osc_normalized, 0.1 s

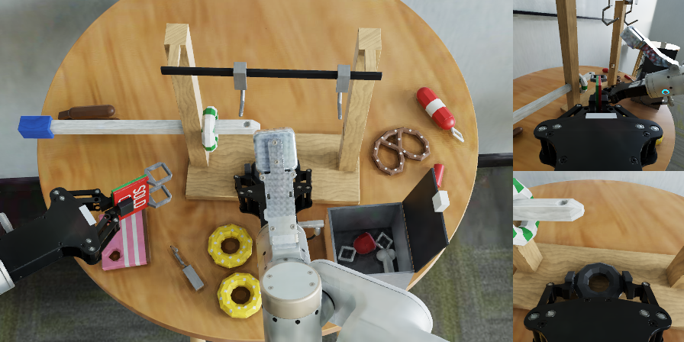R 571 10 29, 86 8 -51, 9 -100 0, 54. L 480 175 140, 57 -80 -17, -81 -58 4, 6. Camera 150 3 877, 45 3 -89, 2 -100 -2

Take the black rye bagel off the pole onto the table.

[0.000, 0.000, 0.000, 0.000, 0.000, 0.000, -0.31, 0.000, 0.000, 0.000, 0.000, 0.000, 0.000, 1.00]
